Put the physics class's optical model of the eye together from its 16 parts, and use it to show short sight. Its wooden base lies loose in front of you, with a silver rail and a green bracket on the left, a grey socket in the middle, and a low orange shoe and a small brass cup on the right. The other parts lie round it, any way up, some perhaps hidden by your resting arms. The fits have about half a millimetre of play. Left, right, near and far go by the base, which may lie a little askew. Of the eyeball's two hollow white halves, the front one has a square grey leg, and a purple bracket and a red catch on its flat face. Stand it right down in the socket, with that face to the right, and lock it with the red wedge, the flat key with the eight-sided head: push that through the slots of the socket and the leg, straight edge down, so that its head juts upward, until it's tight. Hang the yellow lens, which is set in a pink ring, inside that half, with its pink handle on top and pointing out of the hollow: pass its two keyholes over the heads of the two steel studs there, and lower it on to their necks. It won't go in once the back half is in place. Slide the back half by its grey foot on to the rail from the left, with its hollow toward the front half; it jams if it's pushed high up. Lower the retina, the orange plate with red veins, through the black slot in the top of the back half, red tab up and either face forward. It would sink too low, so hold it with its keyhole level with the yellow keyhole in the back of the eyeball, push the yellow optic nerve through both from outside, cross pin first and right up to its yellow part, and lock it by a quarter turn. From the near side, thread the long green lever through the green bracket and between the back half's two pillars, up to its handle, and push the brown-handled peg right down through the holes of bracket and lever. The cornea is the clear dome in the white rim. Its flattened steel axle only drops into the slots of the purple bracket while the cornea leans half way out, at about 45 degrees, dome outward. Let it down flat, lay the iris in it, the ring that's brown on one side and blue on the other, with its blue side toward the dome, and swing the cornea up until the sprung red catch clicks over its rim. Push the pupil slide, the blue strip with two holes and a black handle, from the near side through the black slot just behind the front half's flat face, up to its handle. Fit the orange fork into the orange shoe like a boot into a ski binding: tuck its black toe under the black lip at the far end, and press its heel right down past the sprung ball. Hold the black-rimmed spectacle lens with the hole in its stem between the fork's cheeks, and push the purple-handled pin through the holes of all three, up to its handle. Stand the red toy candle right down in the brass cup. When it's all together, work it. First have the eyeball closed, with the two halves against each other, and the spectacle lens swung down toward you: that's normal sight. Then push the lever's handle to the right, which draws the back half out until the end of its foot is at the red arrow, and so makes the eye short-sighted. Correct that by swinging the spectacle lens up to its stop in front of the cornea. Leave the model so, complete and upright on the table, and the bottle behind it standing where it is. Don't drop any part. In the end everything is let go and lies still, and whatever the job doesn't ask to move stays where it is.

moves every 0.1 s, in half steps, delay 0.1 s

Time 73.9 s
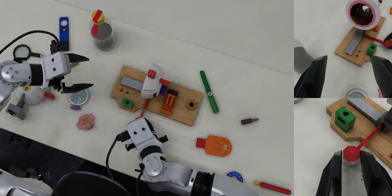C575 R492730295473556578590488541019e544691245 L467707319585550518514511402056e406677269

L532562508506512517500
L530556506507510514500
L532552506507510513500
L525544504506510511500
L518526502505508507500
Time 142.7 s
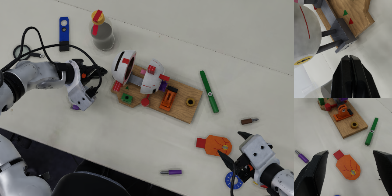C575 R543704277445557561575501566057e554652213 L470725326565571526434570473000e420665285

L510506509
L513510508501500502500
L512510511
L510510509
L506506506
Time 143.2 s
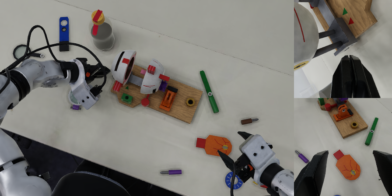C575 R543704277445557561575501566057e554652213 L472728327564572525433569473000e422666286

L504500505
L503498503
L503498503
L503498503
L503498503
L503498503
hold
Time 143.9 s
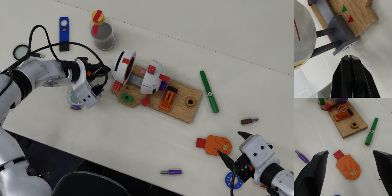C575 R543704277445557561575501566057e554652213 L472728328564572526433569473000e423667287

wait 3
L508498497
L511498496502498499500
L517498494
L517496494
L514496497
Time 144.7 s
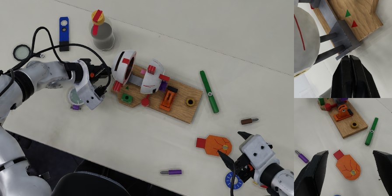C575 R543704277445557561575501566057e554652213 L475728327564572527434570472000e423667287

L515496495
L517498494
L517498494
L519498493
L520496491
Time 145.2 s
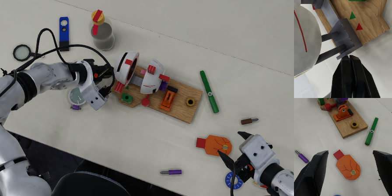C575 R543704277445557561575501566057e554652213 L477728327563572529434570472000e423667287

L518496491
L518496491
L519498493
L519498493
L518496491
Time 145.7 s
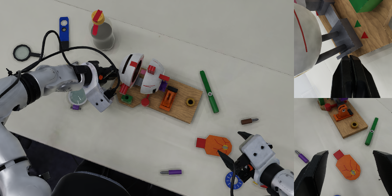C575 R543704277445557561575501566057e554652213 L480728326564572529434570472000e424667288

L518496491
L518496491
L519498493
L520496491
L518496491
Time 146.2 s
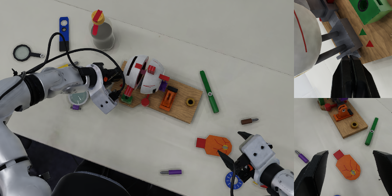C575 R543704277445557561575501566057e554652213 L483728325563572529434570472000e425667288

L518496491
L518498491
L516496492
L511496496
L506496498
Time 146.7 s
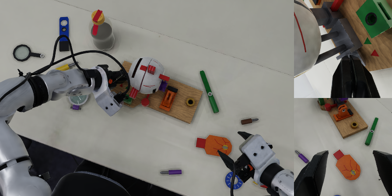C575 R543704277445557561575501566057e554652213 L485728324563572529434570472000e426667289

L506496498
L505496496
L505496496
L504496499
L502496499
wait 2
